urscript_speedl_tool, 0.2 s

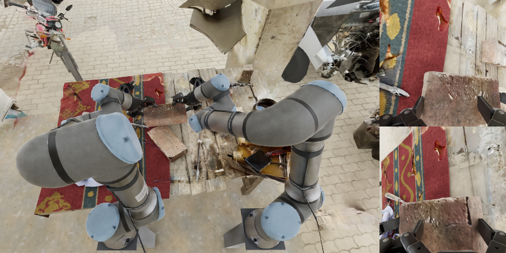R -48 858 675, -61 78 17, 79 61 4, 88. L -200 853 650, 48 81 34, 80 -56 20, 88. Camera 990, 1 84 54, 100 -1 0

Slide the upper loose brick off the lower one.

speedl(in_tool([0.036, 0.003, 0.008, 0.00, 0.00, 0.00]), a=5) # right
rq_move(1) # right
speedl(in_tool([0.038, 0.008, 0.012, 0.01, 0.01, 0.00]), a=5) # left
rq_move(0) # left
